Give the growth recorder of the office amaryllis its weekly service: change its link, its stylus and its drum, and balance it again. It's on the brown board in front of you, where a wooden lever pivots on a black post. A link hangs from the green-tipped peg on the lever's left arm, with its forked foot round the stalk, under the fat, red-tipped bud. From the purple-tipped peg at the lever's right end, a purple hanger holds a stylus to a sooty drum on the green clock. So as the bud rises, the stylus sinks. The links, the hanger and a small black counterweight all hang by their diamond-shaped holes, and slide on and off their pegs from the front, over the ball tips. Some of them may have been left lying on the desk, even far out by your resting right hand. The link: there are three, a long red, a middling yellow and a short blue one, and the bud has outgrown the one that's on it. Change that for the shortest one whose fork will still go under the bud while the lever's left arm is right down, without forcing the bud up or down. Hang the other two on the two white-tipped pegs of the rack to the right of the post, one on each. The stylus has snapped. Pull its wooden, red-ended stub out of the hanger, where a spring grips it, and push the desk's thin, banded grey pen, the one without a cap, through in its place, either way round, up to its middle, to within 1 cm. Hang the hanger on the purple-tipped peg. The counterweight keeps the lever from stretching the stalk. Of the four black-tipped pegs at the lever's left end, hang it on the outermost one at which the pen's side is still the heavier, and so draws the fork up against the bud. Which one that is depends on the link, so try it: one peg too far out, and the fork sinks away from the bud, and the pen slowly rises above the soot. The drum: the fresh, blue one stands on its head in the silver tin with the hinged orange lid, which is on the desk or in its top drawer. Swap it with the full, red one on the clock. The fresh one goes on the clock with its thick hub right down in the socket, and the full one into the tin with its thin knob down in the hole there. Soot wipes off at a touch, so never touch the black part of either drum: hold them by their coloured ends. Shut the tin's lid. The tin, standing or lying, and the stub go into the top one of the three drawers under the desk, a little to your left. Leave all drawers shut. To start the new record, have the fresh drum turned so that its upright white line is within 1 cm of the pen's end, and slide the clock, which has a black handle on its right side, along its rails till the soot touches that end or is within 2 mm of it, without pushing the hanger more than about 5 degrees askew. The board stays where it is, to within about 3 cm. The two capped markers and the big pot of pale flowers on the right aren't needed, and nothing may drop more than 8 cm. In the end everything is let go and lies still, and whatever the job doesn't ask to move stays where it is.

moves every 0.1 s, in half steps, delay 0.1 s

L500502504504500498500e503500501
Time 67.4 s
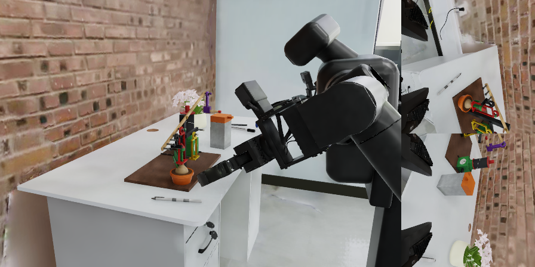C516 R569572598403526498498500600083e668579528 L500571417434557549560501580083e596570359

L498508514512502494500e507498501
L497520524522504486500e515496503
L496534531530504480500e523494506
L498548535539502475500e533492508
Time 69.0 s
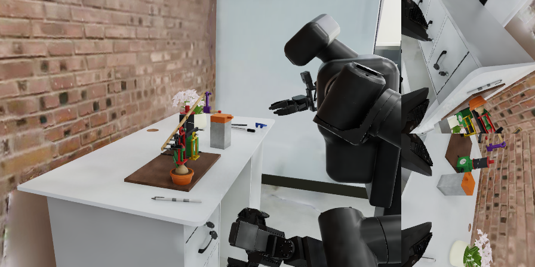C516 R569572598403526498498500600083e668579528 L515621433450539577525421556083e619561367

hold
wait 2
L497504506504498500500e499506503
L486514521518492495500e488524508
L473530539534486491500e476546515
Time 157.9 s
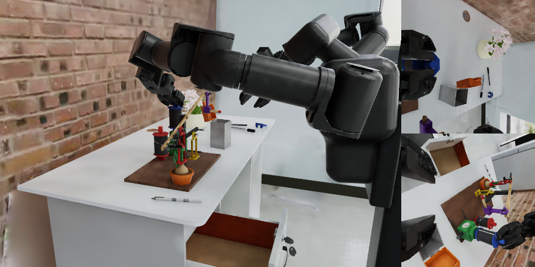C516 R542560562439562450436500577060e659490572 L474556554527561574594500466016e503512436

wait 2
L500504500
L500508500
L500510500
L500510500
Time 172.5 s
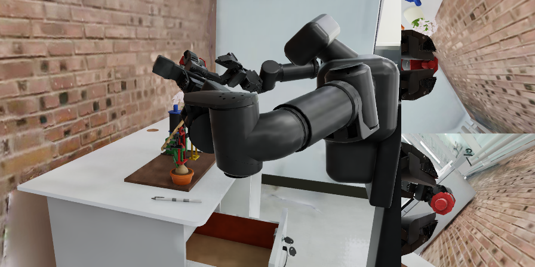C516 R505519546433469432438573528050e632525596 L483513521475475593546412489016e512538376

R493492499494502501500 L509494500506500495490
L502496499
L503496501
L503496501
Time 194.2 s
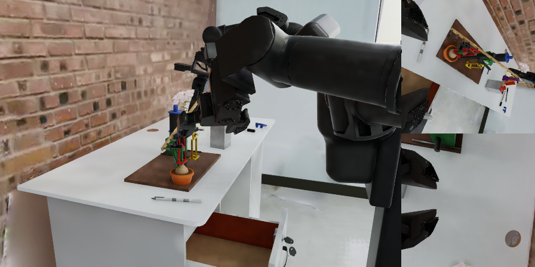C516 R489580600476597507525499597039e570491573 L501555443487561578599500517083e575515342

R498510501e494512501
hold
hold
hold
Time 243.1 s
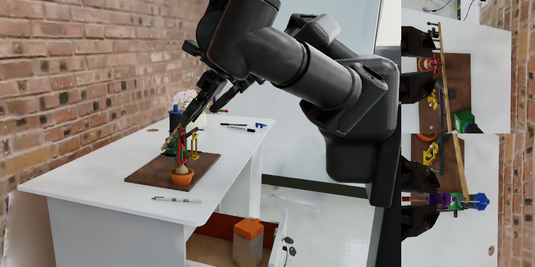C516 R509558539432570524534501594018e604491589 L486557483448583520536500593023e512499385

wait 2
L496504502500498500506
L493508504500498500506
L492512502500500500505
L492510502
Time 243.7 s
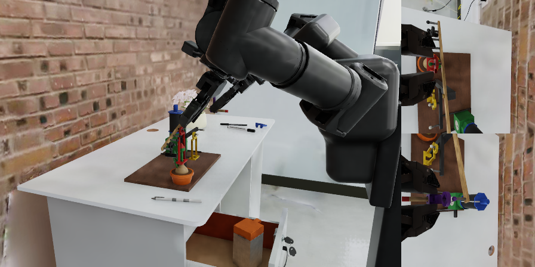C516 R509558539432570524534501594018e604491589 L486558484447583520536500593028e512498385

L493510499e505486504
L494508501499498498500e505484506
L493506499
L492506502
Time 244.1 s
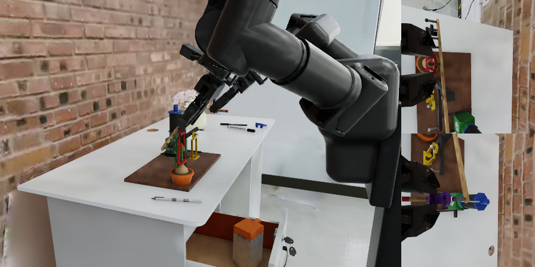C516 R509558539432570524534501594018e604491589 L485560484448583519535500594029e512497386

L494504501
L494506501
L494508501
L494508501e503490505
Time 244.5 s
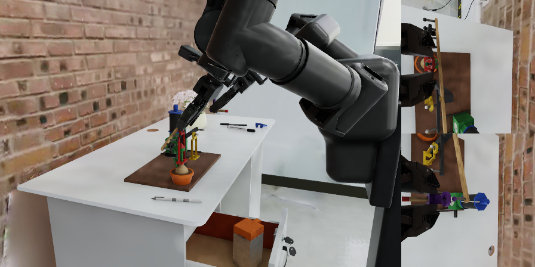C516 R509558539432570524534501594018e604491589 L484561484448583519535500594029e512497387

L494508501e503488505
L493506499
L493506499
L494504501
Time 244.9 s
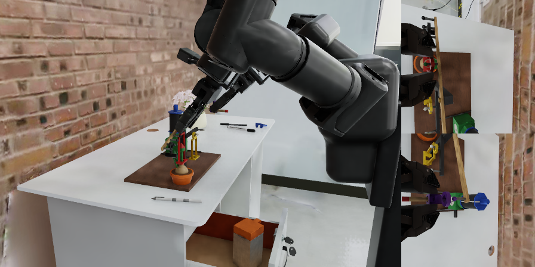C516 R509558539432570524534501594018e604491589 L483562484448583519535500594029e512496387

L496504500500498500471
L498502501500498500471
L498502501500500500479
L500502500500500500479
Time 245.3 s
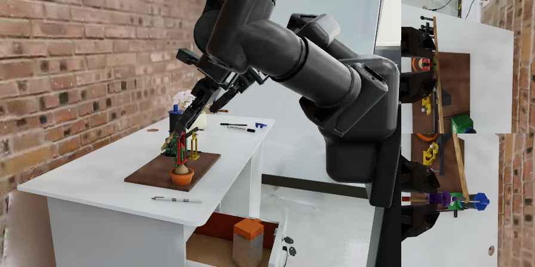C516 R509558539432570524534501594018e604491589 L482563485448583519534500594022e512496387

L500502500500500500479
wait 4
L505498497
L510496497
L508496498
L507496496
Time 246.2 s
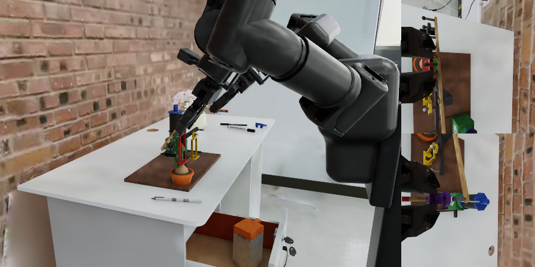C516 R509558539432570524534501594018e604491589 L483563484448583519534500594022e512496387

L509496495
L512496496
L512498496
L512500496
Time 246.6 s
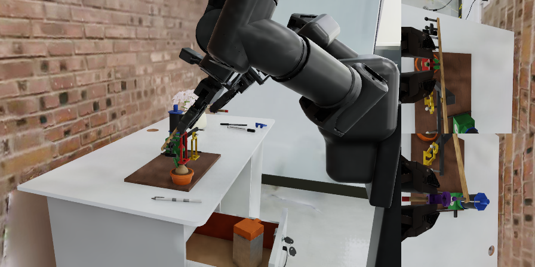C516 R509558539432570524534501594018e604491589 L485562484447583519534500594022e512496386

L510500497
L510500497
L512500496e507488496
L512500496e507488496
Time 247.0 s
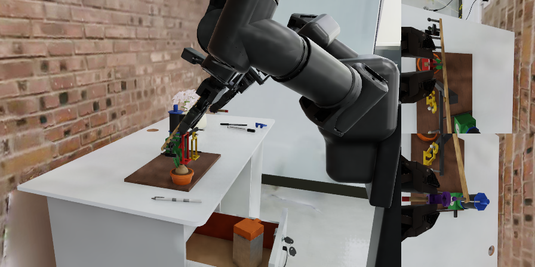C516 R509558539432570524534501594018e604491589 L486562483447583519534500594022e513496386

L511500494
L507498496
L507496496
L506496495
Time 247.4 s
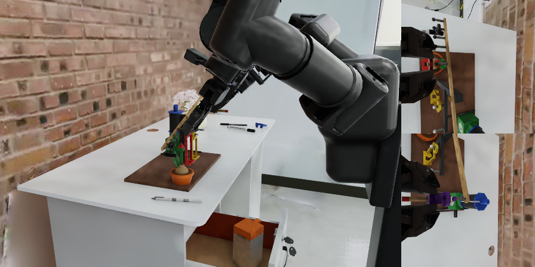C516 R509558539432570524534501594018e604491589 L488563483448583519535500594022e513495386

L503496496
L500496500
L500496500
L499496498
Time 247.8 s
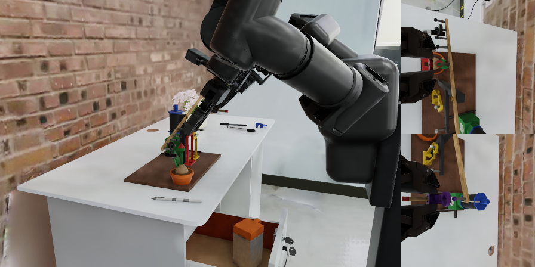C516 R509558539432570524534501594018e604491589 L489563482448583519534500594022e514495385

L499496498
L499496498
L499496498
L500496500
L500496500
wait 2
R499498498503494501490e507498501
R496492497505482504490e525496501
R496490497509470509490e548494502
R508494498514460511490e564498503
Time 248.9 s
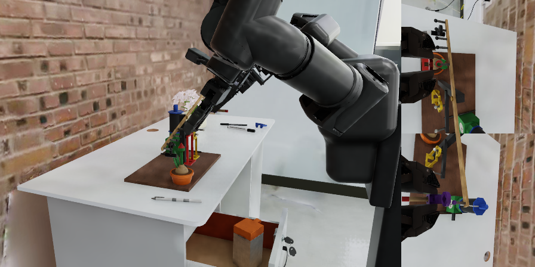C516 R508557537427566517521498598018e609491589 L489562482448583519534500594022e514495385

R525508496516454505490e574504504
R540524495517454498490e573512503
R551534498516456492490e567518504
R555540498512462489490e558524504
